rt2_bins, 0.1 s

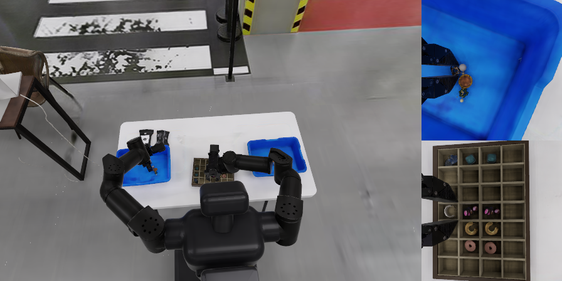R 379 -3 42, 1 0 -100, -12 -99 0, 31. L 481 374 17, 0 0 -100, -91 -42 0, 16. Camera -160 44 1437, 50 -3 -87, -7 -100 0

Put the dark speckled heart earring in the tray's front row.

0 128 128 128 128 128 128 162 129 128 128 128 127 128 229
